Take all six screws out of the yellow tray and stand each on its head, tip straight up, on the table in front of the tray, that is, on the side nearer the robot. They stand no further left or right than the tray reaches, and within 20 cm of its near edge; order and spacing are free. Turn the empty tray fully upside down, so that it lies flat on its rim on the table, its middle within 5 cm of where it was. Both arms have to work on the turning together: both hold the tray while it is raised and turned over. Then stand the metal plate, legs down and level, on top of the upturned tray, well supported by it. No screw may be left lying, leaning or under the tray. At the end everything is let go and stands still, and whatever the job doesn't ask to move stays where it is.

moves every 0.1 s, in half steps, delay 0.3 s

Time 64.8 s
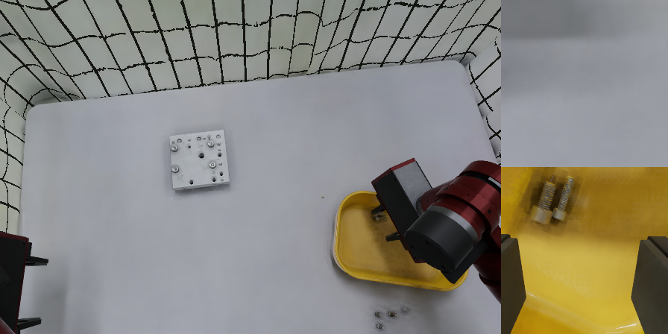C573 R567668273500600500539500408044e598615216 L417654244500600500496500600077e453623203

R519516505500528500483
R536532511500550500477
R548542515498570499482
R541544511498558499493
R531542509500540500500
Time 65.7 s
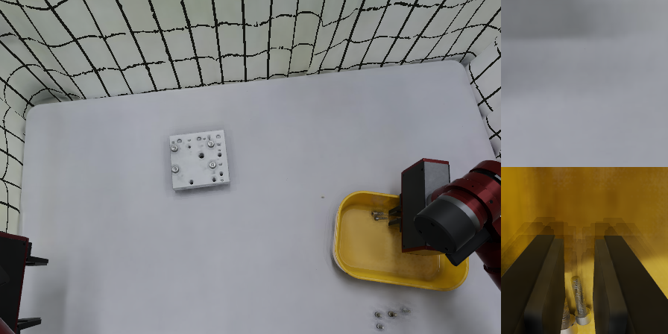C573 R577680277500600500485500401011e603620216 L417654244500600500496500600077e453623203

R499504502
R492502499
R489500500
R487500500
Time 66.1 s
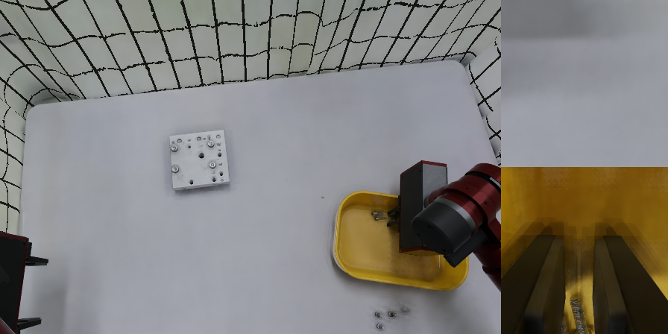C573 R577682277500600500485500401011e604620216 L417654244500600500496500600077e453623203

R485500499
R485500499
R492502499
R498504499
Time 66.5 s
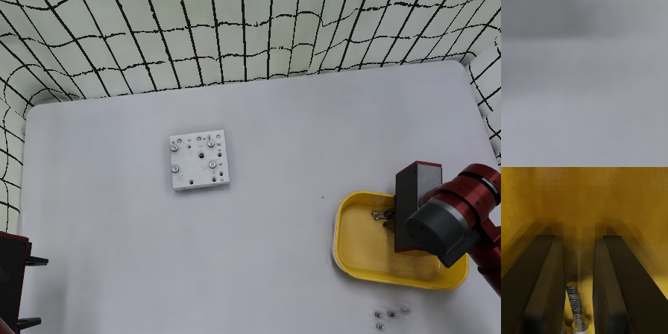C573 R575682277500600500485500401011e603619216 L417654244500600500496500600077e453623203

R500504500500500500489
R500502500500500500489
Re509498505
Re509498505
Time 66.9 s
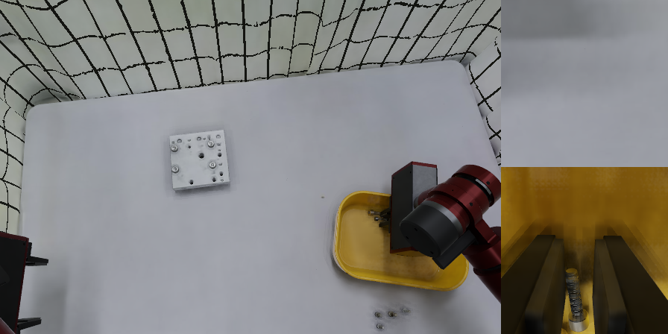C573 R573683277500600500485500401004e602618216 L417654244500600500496500600077e453623203

R506500502
hold
hold
hold
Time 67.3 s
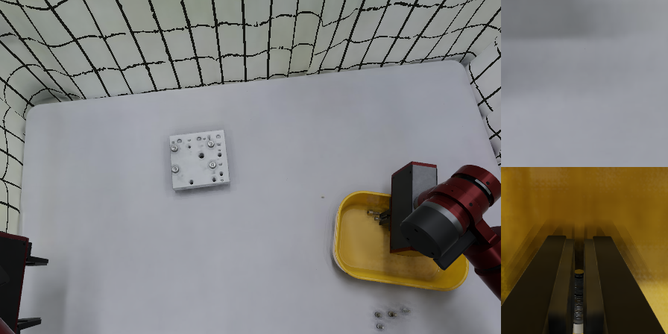C573 R574683277500600501485501401004e603618216 L417654244500600500496500600077e453623203

hold
hold
hold
R500494500
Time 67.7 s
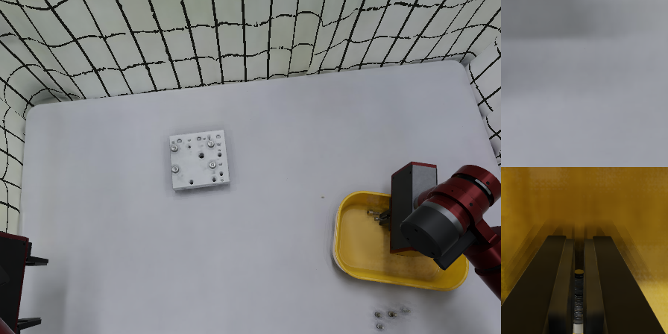C573 R573683277500600500485500401004e603618216 L417654244500600500496500600077e453623203

R500486500
R503476499506498500497
R503468497511494500497
R505476493520490499497
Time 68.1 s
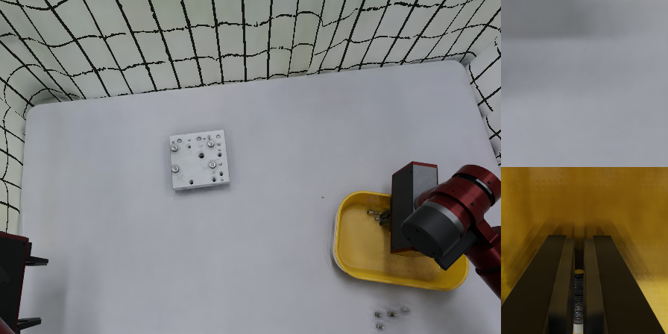C573 R574682276500600500485500401004e603619216 L417654244500600500496500600077e453623203

R507480492526488499497
R508482484528486500497
R510480485532484499497
R509478482537482497497
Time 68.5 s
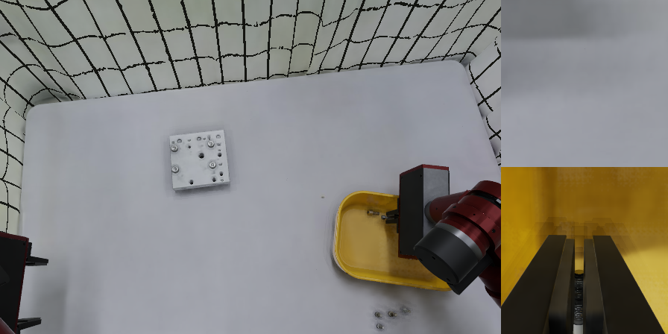C573 R574675276500599512490512401003e605625211 L417654244500600500496500600077e453623203

R510474478540480496497
R510466474547476494497
R509460469552472492497
R506458455559468485497
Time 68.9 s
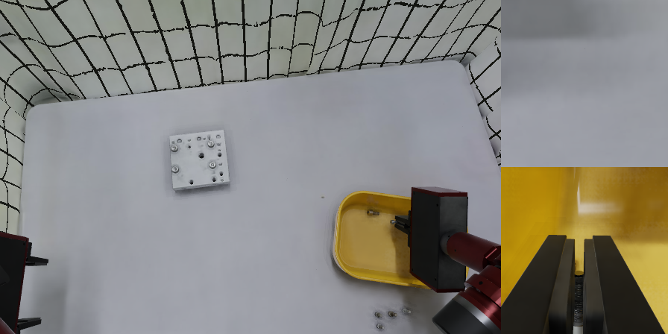C573 R576668273498591542505542409004e613637196 L417654244500600500496500600077e453623203

R505454446565464479497
R499468434563464468497
R494478425563468457497
R488500417558474442497
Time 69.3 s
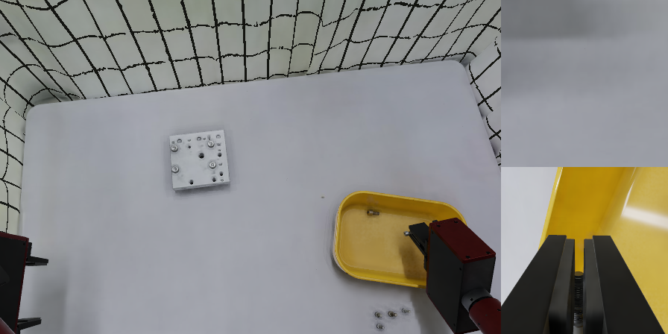C573 R577656267491562578529577442003e628646178 L417654244500600500496500600077e453623203

R487520414551482431497
R483536415543488424497
R484546417537494418497
R483550425529498421497
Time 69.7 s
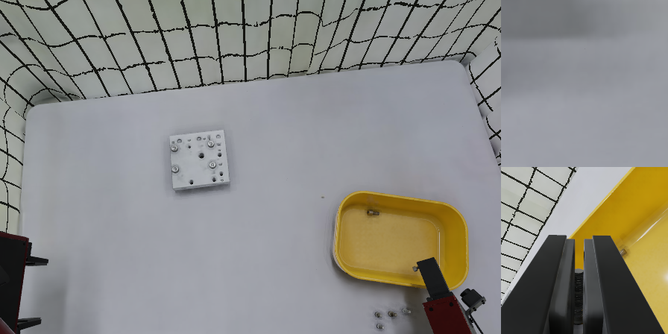C573 R575653253492530595563576482003e642647166 L417654244500600500496500600077e453623203

R483550432525500426497e454504468
R484548445520502439497e455502471
R489552455513502454497
R492538476508500473497
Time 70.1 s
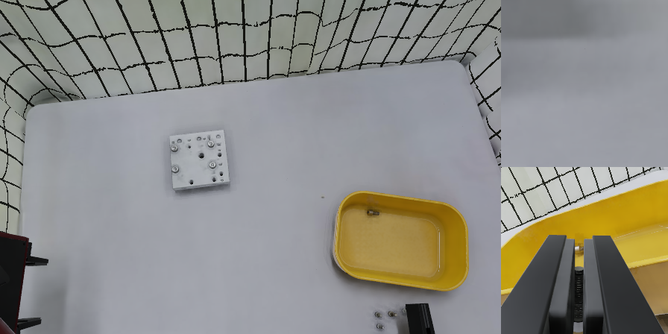C573 R573662236499506600596529499003e639647161 L417654244500600500496500600077e453623203

R495526490504500489497
R497512497
hold
hold
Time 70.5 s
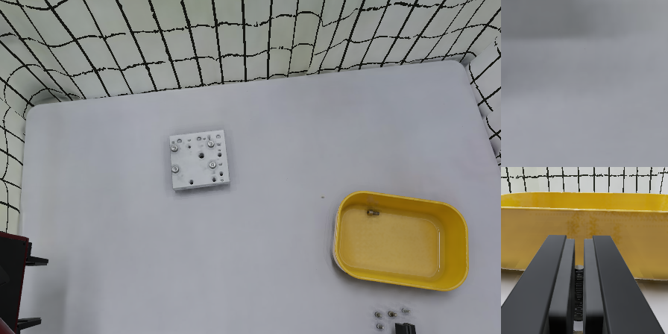C573 R571672229500496600600500500003e632648158 L417654244500600500496500600077e453623203

hold
R500512500491500501497
R500526500483500500497
R500524500489500500497
R500518500
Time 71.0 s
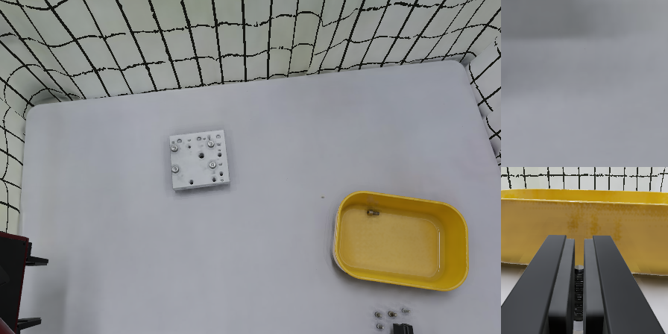C573 R570673229500499600600500500003e631648157 L417654244500600500496500600077e453623203

R500512500
R500508500
R500504500500500500514
R500502500500500500510
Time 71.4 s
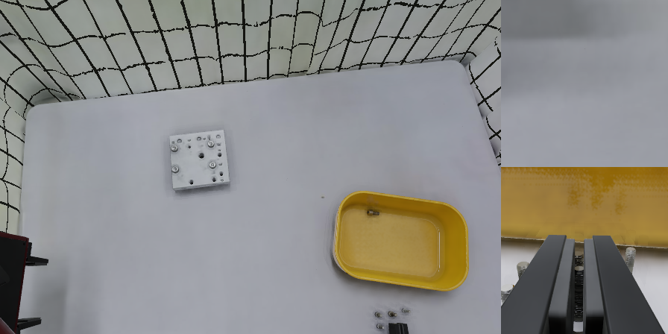C573 R571677228500504600600500500003e631648157 L417654244500600500496500600077e453623203

hold
hold
hold
hold
